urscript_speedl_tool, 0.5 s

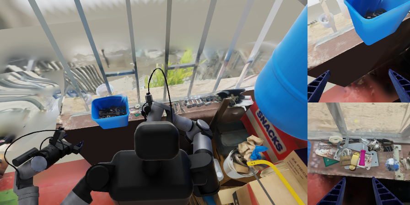R -26 1054 636, -16 79 59, 97 1 25, 47. L -444 964 404, 26 59 76, 94 4 -34, 103. Camera 1155, 0 83 56, 100 0 0

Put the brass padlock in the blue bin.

speedl(in_tool([0.002, -0.051, 0.021, -0.02, -0.04, 0.01]), a=5) # right
rq_move(154) # right
speedl(in_tool([0.000, 0.000, 0.000, 0.00, 0.00, 0.00]), a=5) # left
rq_move(0) # left
